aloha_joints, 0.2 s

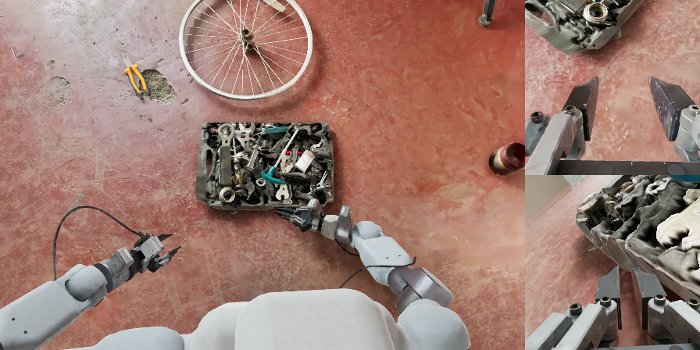R joints -51 73 -17 32 45 24 -57, 352 -14 25, 36 89 -27, 74 -45 -50, 12. L joints 2 3 94 -110 -42 -12 10, 246 290 213, 39 -54 -74, -81 -58 -1, 42. Camera 120 47 1452, 24 -1 -97, -5 -100 0
[0.035, 0.059, 1.649, -1.922, -0.726, -0.207, 0.167, 0.41, -0.894, 1.271, -0.294, 0.553, 0.792, 0.416, -0.992, 0.12]

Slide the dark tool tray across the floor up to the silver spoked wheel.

[0.035, 0.059, 1.649, -1.922, -0.726, -0.207, 0.167, 0.41, -0.827, 1.281, -0.276, 0.518, 0.826, 0.421, -0.976, 0.15]
